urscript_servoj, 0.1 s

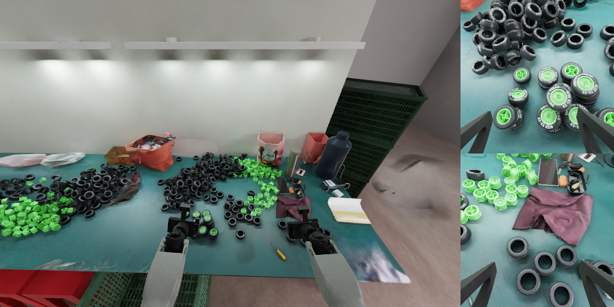R joints 6 -8 0 98 -1 -40 1, 598 -271 148, 79 -4 -61, 3 -99 11, 89. L joints -5 8 -1 -98 -1 41 0, 603 274 161, 79 7 -60, -2 -99 -15, 89. Torso joints -193. Base. Head 0 36. Camera 155 60 888, 81 0 -59, 0 -100 0
servoj([0.0997, -0.1355, 0.0076, 1.7028, -0.0166, -0.6926, 0.0126]) # right
rq_move(3) # right
servoj([-0.0885, 0.1380, -0.0164, -1.7180, -0.0105, 0.7132, -0.0068]) # left
rq_move(2) # left
set_torso([-0.193])
set_base([0.000, 0.000, 0.0000])
set_head([0.0000, 0.6197])

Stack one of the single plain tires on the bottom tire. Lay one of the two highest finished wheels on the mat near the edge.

set_base([0.010, 0.000, 0.0000])
